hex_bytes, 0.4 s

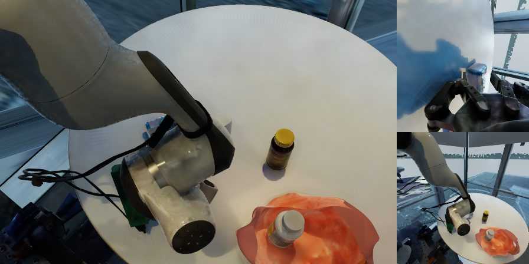R -94 738 486, -26 50 83, -20 -87 46, 56. Camera 776, 0 82 57, 100 0 0

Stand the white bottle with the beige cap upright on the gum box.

64B86B4959D67839835DC
